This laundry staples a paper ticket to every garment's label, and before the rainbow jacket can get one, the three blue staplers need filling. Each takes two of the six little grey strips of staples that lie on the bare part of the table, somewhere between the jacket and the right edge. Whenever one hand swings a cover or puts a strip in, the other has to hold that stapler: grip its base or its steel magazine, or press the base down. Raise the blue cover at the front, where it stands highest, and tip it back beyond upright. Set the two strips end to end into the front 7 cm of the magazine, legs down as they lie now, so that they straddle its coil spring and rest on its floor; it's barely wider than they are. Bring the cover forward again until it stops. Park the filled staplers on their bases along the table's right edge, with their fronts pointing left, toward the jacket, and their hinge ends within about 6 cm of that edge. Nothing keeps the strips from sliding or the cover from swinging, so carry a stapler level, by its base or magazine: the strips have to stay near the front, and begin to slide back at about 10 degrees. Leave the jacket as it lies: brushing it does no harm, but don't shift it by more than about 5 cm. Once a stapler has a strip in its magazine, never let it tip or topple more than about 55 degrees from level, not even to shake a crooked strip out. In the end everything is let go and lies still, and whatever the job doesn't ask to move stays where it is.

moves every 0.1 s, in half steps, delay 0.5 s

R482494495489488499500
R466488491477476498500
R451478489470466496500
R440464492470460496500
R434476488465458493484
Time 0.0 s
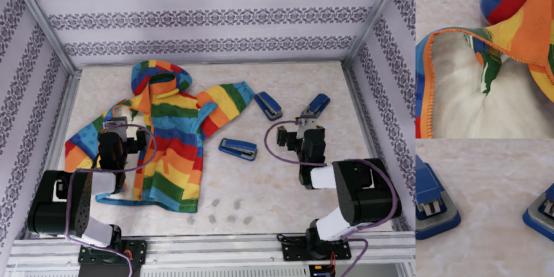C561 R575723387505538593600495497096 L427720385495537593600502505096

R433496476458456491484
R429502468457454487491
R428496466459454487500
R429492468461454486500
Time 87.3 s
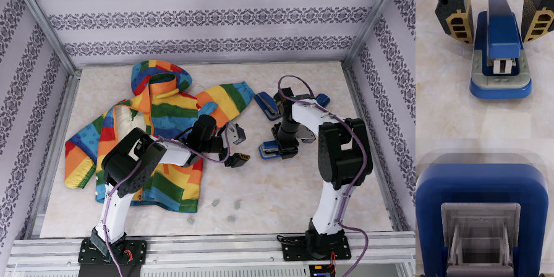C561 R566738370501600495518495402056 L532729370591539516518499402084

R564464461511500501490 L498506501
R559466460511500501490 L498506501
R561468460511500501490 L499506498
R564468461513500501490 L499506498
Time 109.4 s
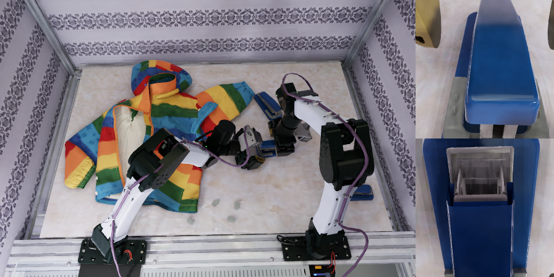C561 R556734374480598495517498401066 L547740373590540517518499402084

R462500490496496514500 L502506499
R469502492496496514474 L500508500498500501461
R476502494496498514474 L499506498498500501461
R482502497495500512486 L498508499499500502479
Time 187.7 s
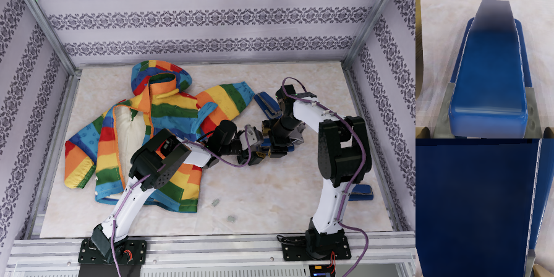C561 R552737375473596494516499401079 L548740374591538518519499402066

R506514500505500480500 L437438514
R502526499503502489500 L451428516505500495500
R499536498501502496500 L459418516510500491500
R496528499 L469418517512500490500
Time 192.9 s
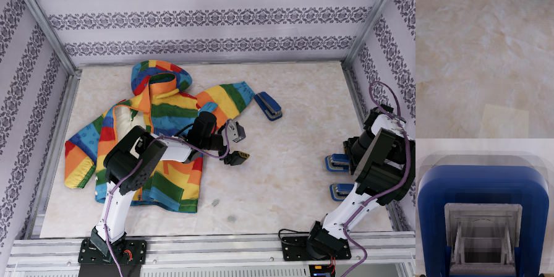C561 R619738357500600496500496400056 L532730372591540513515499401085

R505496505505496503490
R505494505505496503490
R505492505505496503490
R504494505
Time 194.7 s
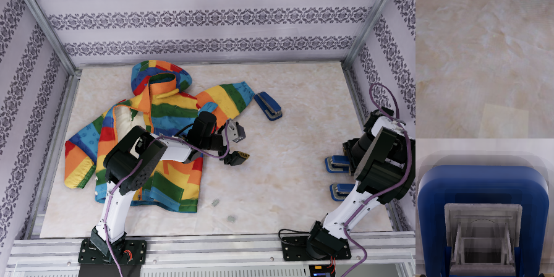C561 R620740357499600497503497400056 L532730372591540513515498401085

R500508500
R500508500
R500508500
R499508498500502500519
R499508498499502498519
R499508498500502500515
R497508497
R496508495
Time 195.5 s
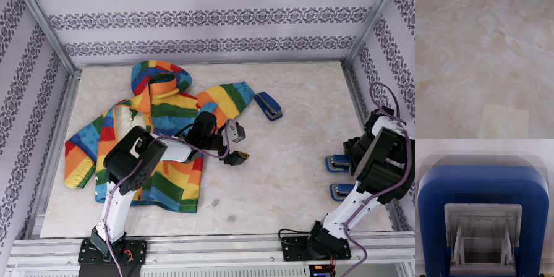C561 R620740358499600498503498400056 L532730372591540513515498401085

R496508493
R495470491
R495434491
R487406498498486499500
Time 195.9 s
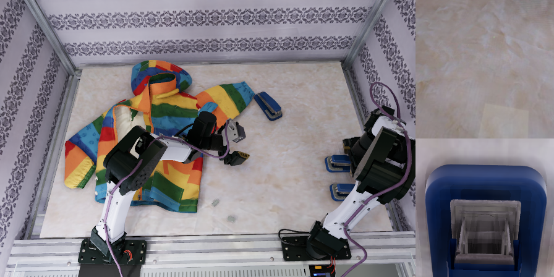C561 R621740358500600499503499400073 L532730372591540513515498401085

R484384509501470496500
R473382516500456494500
R461390515496446495500
R451402516494440493500
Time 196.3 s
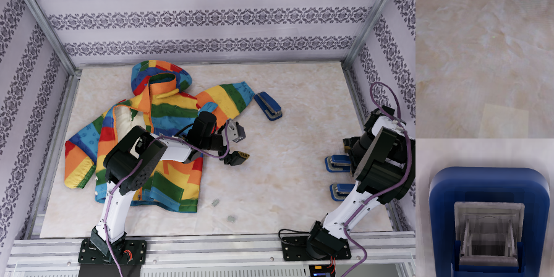C561 R620739358499600498502498400073 L532730372591540513515498401085

R450406514493440491500
R451410516495440491506
R452410520497440488506
R449418525497440488500
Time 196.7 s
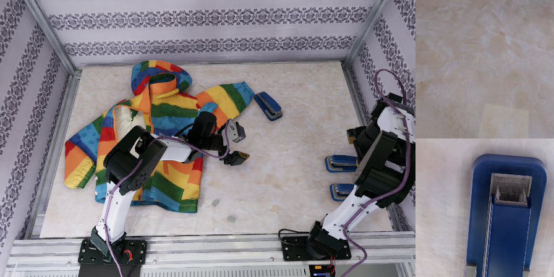C561 R619724363502600502515502401073 L532730372591540513515498401085

R448428527496440487500
R444442530495440489500
R445456534492440488500
R444470539492442488500
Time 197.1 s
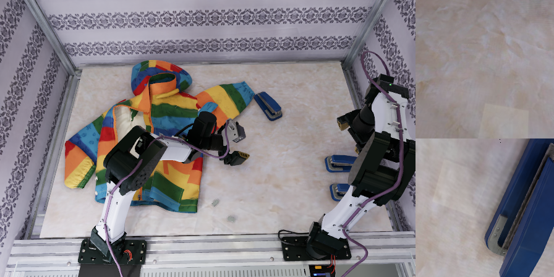C561 R611713370503600504541503409079 L532730372591540513515498401085

R443478541492442488500
R442482544495442489500
R443484547497440488500
R441492550497440488500
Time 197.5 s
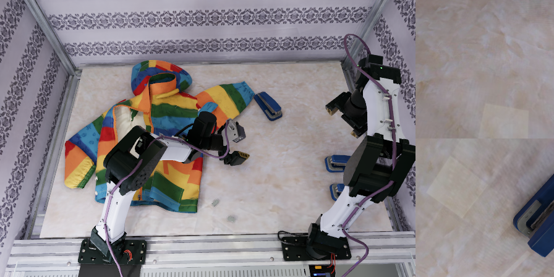C561 R602701378506599511565504424079 L532730372591540513515498401085

R440496551499440488500
R438504553499440490500
R438510553499440490500
R439516555502440491500
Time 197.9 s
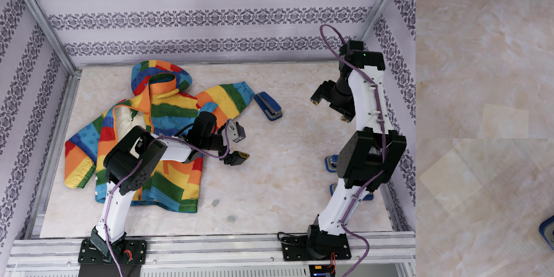C561 R592698387506599514583503444079 L532730372591540513515498401085

R436522554502440491500
R436530554502440493500
R433534558505440496500
R435542558505438496500
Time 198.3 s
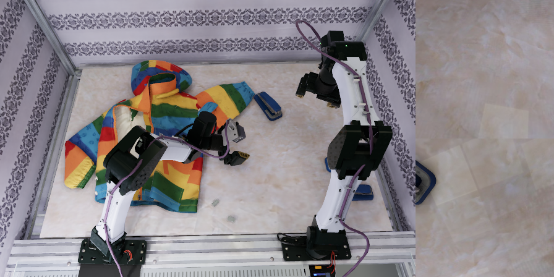C561 R582698397504598518595502468079 L532730372591540513515498401085

R436546560508438500500
R450532550511452501500
R454532544511456501500
R458530543511458503500
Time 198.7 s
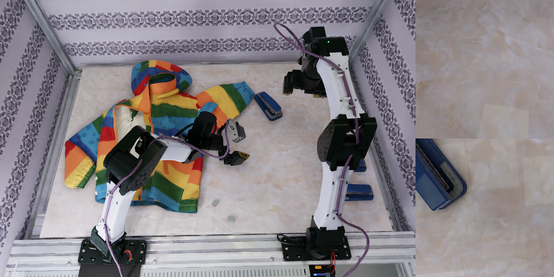C561 R573702405502598519600499494079 L532730372591540513515498401085

R458536541511460501500
R460538536507466502500
R463536529507470502500
R467534524505472503500
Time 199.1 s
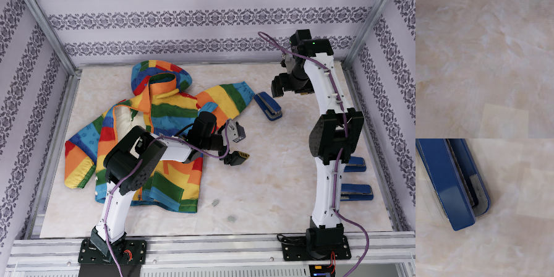C561 R567708410498598520599499516079 L532730372591540513515498401085

R471534521505474503500
R472536518502476501500
R473540516501476502500
R473540516501478502500
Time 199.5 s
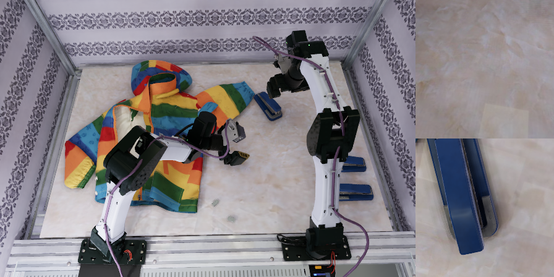C561 R564712414495597522596499529079 L532730372591540513515498401085

R473538514502478501500
R474534512502480501500
R476528509501484502500
R476518511502486501500
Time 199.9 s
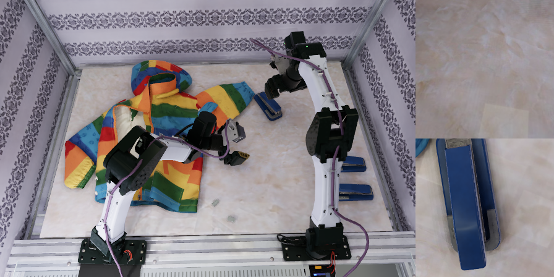C561 R563714416493597524593498536079 L532730372591540513515498401085

R477516509501488502500
R477518509501490502500
R477516509501490502500
R481514507501492502500
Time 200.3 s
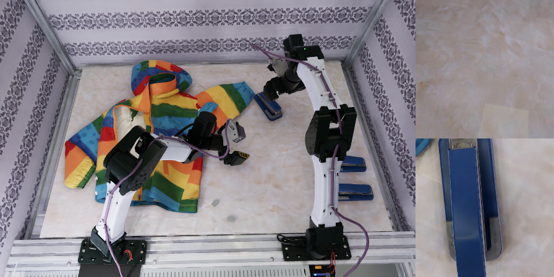C561 R562717416491597524591498541079 L532730372591540513515498401085

R488506508502494501500
R496496507
R502492506
R503494503
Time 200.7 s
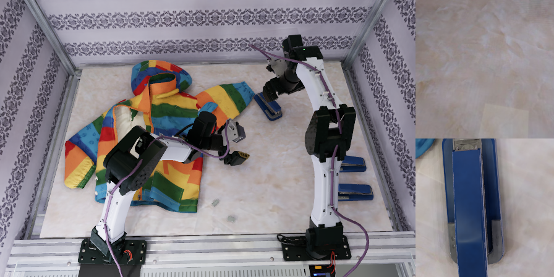C561 R560718417490597523590499543079 L532730372591540513515498401085

R502494501
R502494501
R502494501
R502494501
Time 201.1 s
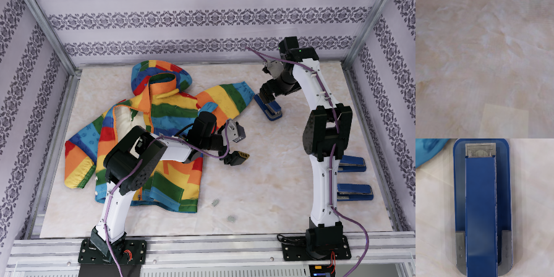C561 R559720417489597523589499546079 L532730372591540513515498401085

R502494499
R502496499
R502496499
R502498499
R502496499
R502496499
hold
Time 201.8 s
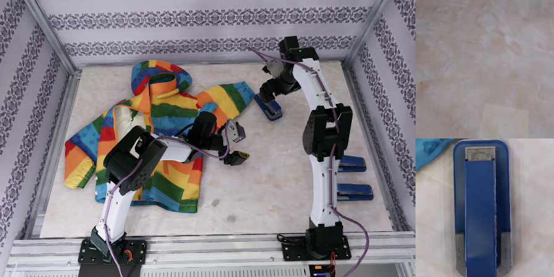C561 R559719418489597524589499546079 L532730372591540513515498401085

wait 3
R493522512
R486546525
R483572534499498498500
R479592535
R479588527
R481570522
R483552521
R487544520
R488548516
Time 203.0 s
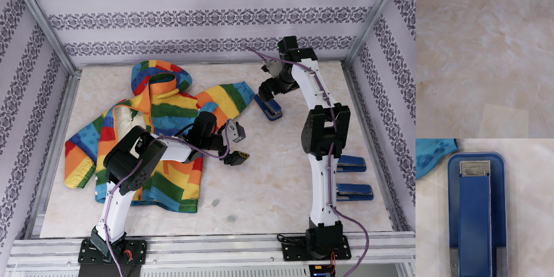C561 R558725421489596524589499546079 L532730372591540513515498401085

R490550509
R489550505
R490550501
R489552499
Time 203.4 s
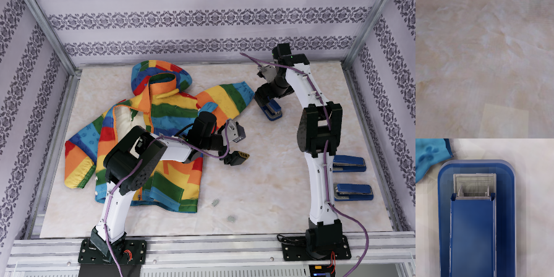C561 R556732424489596524588499547079 L532730372591540513515498401085

R491556498493500498500
R492558494491500498500
R493554491491502498500
R493542491493502498500
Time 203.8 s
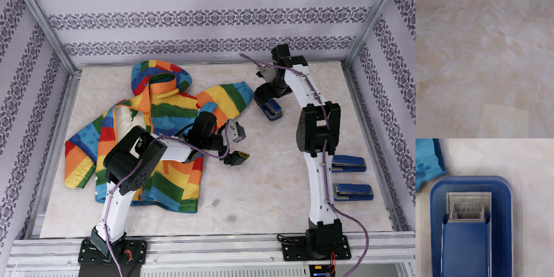C561 R556734426488596526588498547079 L532730372591540513515498401085

R494536493
R493536491493502498500
R493536491493502498500
R495534489493500498500
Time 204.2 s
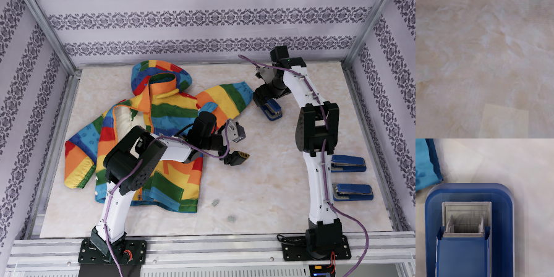C561 R555737427488596525588498547079 L532730372591540513515498401085

R497528490
R502518493
R504506499
R504504499
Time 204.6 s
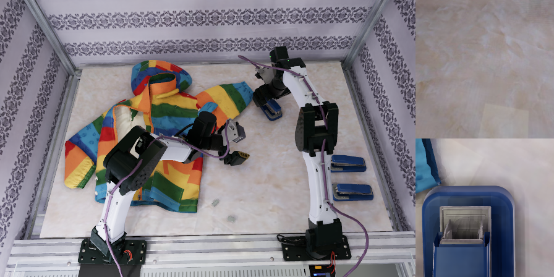C561 R555738427488596526588498547079 L532730372591540513515498401085

R504504499
R504502499 L502498529500506500500
R504500499 L503496555500514500500
R504500499500500500461 L503498570500518500500
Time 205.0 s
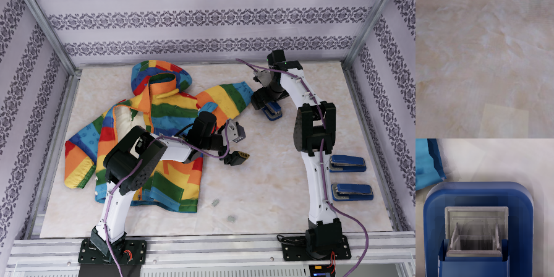C561 R554741426489597524588499547079 L532730372591540513515498401085

R504500499500500500461 L497528561495522504500
R504500499500500500479 L491566519486518510500
R504500499499500498486 L494580487482516511500
R504472499499500498486 L495572474482512511500
R504444499499500498486 L498558480488510508500
R507428494499508498490 L499554484490508507500
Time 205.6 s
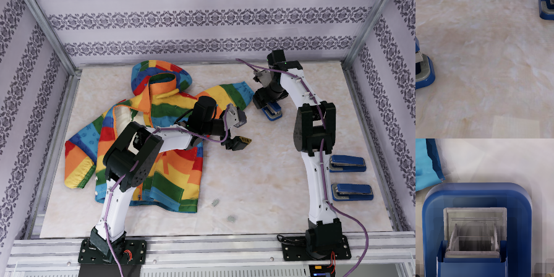C561 R554741426488596524588499547055 L534719385593534513512506401085

R507414488500516500490 L502550485491508505500
R509426474502530499490 L499544488491506505500
R510432468504542499490 L500530492495504504500
R512430463506552498490 L501508498
